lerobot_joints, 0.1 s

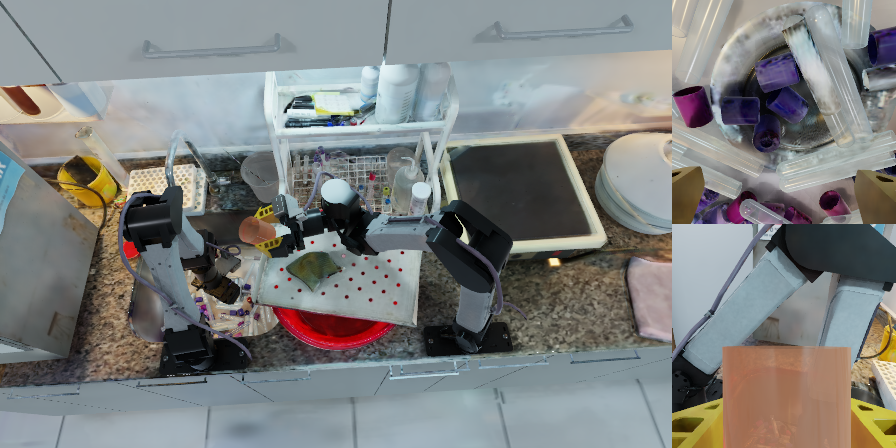R joints 52 104 56 46 -47 -6, 195 145 235, -17 99 0, 98 17 9, 50. L joints 7 130 36 2 -1 37, 223 341 -170, -4 2 -100, -51 -86 0, 76. Camera -197 -5 967, 48 -1 -88, -6 -100 -2
{"right_j1.pos": 52.3, "right_j2.pos": 103.5, "right_j3.pos": 56.4, "right_j4.pos": 45.9, "right_j5.pos": -47.2, "right_j6.pos": -6.2, "right_grip.pos": 53, "left_j1.pos": 6.9, "left_j2.pos": 130.0, "left_j3.pos": 36.3, "left_j4.pos": 1.7, "left_j5.pos": -0.8, "left_j6.pos": 37.2, "left_grip.pos": 80}

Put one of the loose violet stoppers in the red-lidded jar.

{"right_j1.pos": 52.3, "right_j2.pos": 103.5, "right_j3.pos": 56.4, "right_j4.pos": 45.9, "right_j5.pos": -47.2, "right_j6.pos": -6.2, "right_grip.pos": 31, "left_j1.pos": 6.6, "left_j2.pos": 129.8, "left_j3.pos": 36.6, "left_j4.pos": 1.9, "left_j5.pos": -0.1, "left_j6.pos": 36.5, "left_grip.pos": 80}
